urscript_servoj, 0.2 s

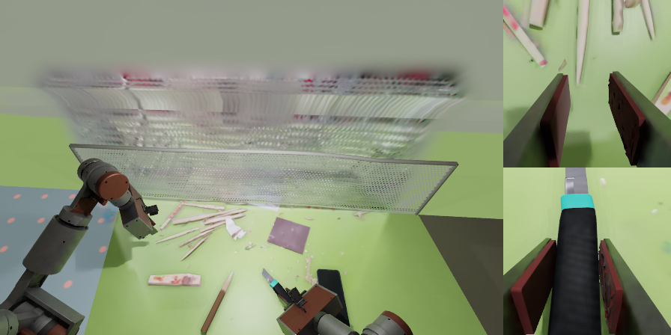R joints 87 -77 -122 -106 12 50 -4, 301 -97 21, 57 43 -70, 60 -80 0, 26. L joints -109 -81 118 -108 -23 111 23, 480 336 115, 8 -15 -99, -86 -51 0, 24. Torso joints 84. Base. Camera 61 -1 814, 71 1 -71, 1 -100 -1
servoj([1.5121, -1.3421, -2.1257, -1.8415, 0.2070, 0.8707, -0.0641]) # right
rq_move(177) # right
servoj([-1.8954, -1.4145, 2.0547, -1.8897, -0.4076, 1.9386, 0.4096]) # left
rq_move(181) # left
set_torso([0.084])
set_base([0.000, 0.000, 0.0000])

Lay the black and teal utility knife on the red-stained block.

servoj([1.5121, -1.3418, -2.1231, -1.8590, 0.2095, 0.8885, -0.0641]) # right
rq_move(255) # right
rq_move(179) # left
set_base([0.000, 0.000, 0.0001])
